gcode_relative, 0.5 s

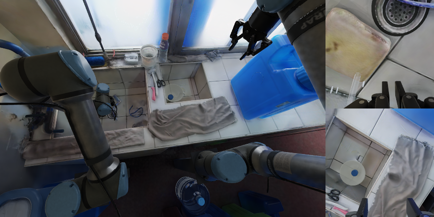R 418 -397 693, 0 0 -100, -88 -47 0, 55. L 469 357 76, -22 38 -90, -87 -50 0, 13. Camera 73 -1 1060, 36 -14 -92, -17 -98 8

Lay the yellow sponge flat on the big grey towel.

T1 G91 G1 X0.0 Y0.0 Z0.0 A0.0 B0.0 C0.0 S54.6
T2 G91 G1 X9.8 Y-0.4 Z1.5 A0.0 B0.0 C0.0 S87.6
